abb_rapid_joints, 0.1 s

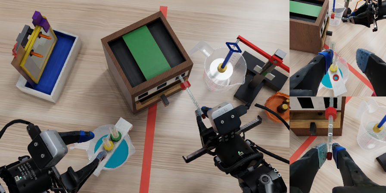R joints -4 28 -18 88 20 18 -14, 324 -101 117, 71 50 -50, 58 -81 1, 7. L joints 35 -50 4 122 -37 -21 9, 215 82 211, 59 -71 -38, -73 -67 12, 34. Camera 132 -12 818, 28 4 -96, 13 -99 0
T_ROB_R: MoveAbsJ [-3.7,28.3,-17.9,88.5,20.1,18.3,-13.8], vmax, fine, tool0;
T_ROB_R: g_MoveTo 6.6;
T_ROB_L: MoveAbsJ [35.5,-50.3,3.6,122.2,-36.8,-20.9,8.9], vmax, fine, tool0;
T_ROB_L: g_MoveTo 33.8;

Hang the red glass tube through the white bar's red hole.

T_ROB_R: MoveAbsJ [-11.2,32.7,-14.7,92.9,21.6,19.1,-10.2], vmax, fine, tool0;
T_ROB_R: g_MoveTo 0.0;
T_ROB_L: MoveAbsJ [29.5,-50.6,5.0,126.3,-46.7,-18.6,18.3], vmax, fine, tool0;
T_ROB_L: g_MoveTo 34.4;
